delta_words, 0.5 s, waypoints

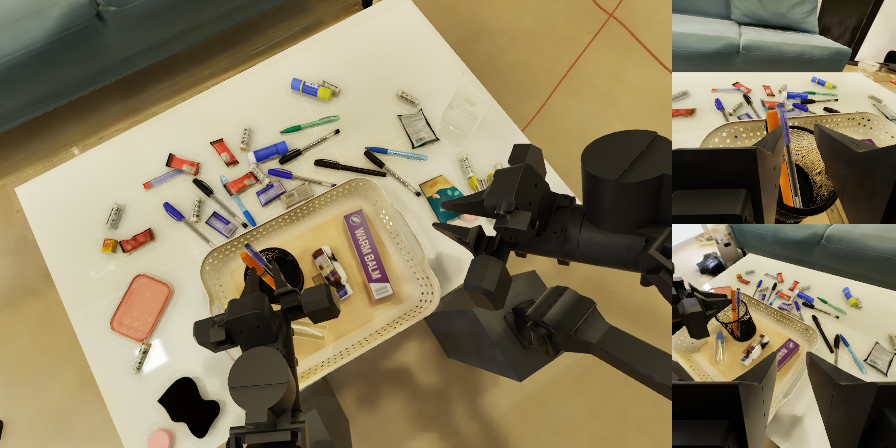R 139 429 123, -72 62 30, 44 7 90, 26. L -102 519 65, -19 38 90, 95 -15 27, 27. Camera 651, 0 97 26, 100 0 0

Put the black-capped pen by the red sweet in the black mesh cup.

R right 0 tipaway 0 L left 5 up 43 tipnear 4 ccw 1 tipright 2 close 1
